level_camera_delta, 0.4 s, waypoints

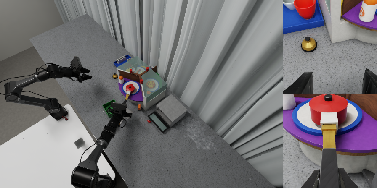R -111 937 512, 24 38 89, 96 0 -26, 14. L -346 857 701, 73 60 34, 42 1 -91, 49. Camera 1065, 0 84 54, 100 0 0

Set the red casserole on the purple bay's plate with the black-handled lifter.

R504495515506500499486 L500500500500500500501
